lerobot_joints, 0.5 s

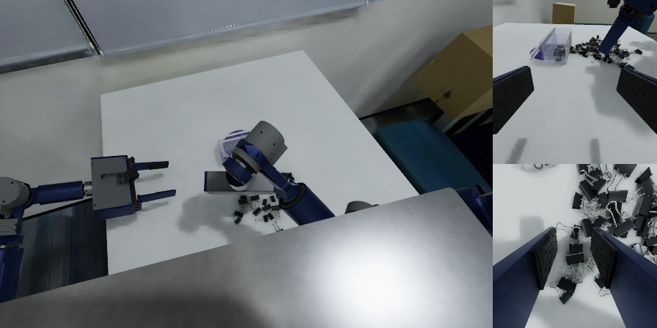R joints -77 109 46 -103 -25 114 49, 401 -73 48, 33 -9 -94, -25 -97 1, 34. L joints -94 -86 98 -103 -70 81 69, 464 124 85, 11 -93 -35, -99 -12 0, 86. Torso joints 495. Base. Head -14 58. Camera 117 -14 655, 51 -13 -85, -24 -97 0
{"right_j1.pos": -77.2, "right_j2.pos": 109.3, "right_j3.pos": 46.0, "right_j4.pos": -103.4, "right_j5.pos": -24.5, "right_j6.pos": 114.0, "right_j7.pos": 48.9, "right_grip.pos": 39, "left_j1.pos": -93.8, "left_j2.pos": -86.0, "left_j3.pos": 98.2, "left_j4.pos": -103.3, "left_j5.pos": -70.0, "left_j6.pos": 81.2, "left_j7.pos": 68.9, "left_grip.pos": 100, "t1.pos": 494.8, "forward.pos": 0.0, "left.pos": 0.0, "turn_left.pos": 0.0, "pan.pos": -14.0, "tilt.pos": 58.0}

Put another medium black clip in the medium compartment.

{"right_j1.pos": -79.0, "right_j2.pos": 109.4, "right_j3.pos": 43.5, "right_j4.pos": -103.9, "right_j5.pos": -26.4, "right_j6.pos": 113.8, "right_j7.pos": 51.5, "right_grip.pos": 41, "left_j1.pos": -93.8, "left_j2.pos": -86.0, "left_j3.pos": 98.2, "left_j4.pos": -103.3, "left_j5.pos": -70.0, "left_j6.pos": 81.2, "left_j7.pos": 68.9, "left_grip.pos": 100, "t1.pos": 494.8, "forward.pos": 0.0, "left.pos": 0.1, "turn_left.pos": 0.0, "pan.pos": -14.0, "tilt.pos": 57.9}
